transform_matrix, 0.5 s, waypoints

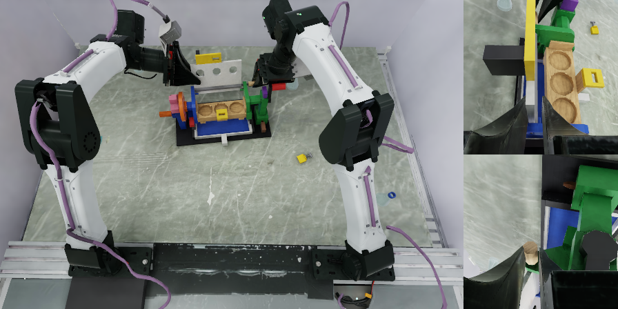R 490 -69 119, 21 12 -97, -97 -13 -22, 14. L 474 102 152, 5 -97 -24, -96 -12 26, 13. Camera 1 -1 720, 39 1 -92, 1 -100 0
right matrix: 0.156 -0.966 0.207 0.490 -0.983 -0.132 0.125 -0.069 -0.093 -0.223 -0.970 0.119; gripper: 0.014
left matrix: 0.282 -0.958 0.053 0.474 -0.220 -0.119 -0.968 0.102 0.934 0.262 -0.245 0.152; gripper: 0.013

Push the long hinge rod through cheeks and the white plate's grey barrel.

right matrix: 0.150 -0.963 0.223 0.488 -0.985 -0.127 0.114 -0.060 -0.081 -0.237 -0.968 0.120; gripper: 0.000
left matrix: 0.290 -0.956 0.052 0.474 -0.221 -0.119 -0.968 0.101 0.931 0.269 -0.246 0.150; gripper: 0.027
